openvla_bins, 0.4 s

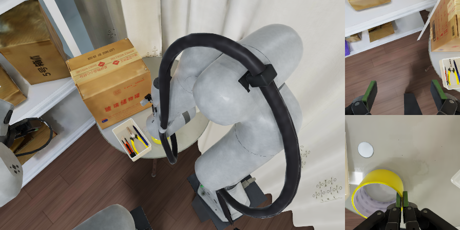R -30 53 1042, 0 47 88, 67 -65 35, 7. L -429 55 630, -24 4 97, 86 -45 23, 90. Camera 988, 0 -47 -88

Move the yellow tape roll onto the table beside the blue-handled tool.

128 123 118 129 128 128 55 159 92 159 120 153 121 132
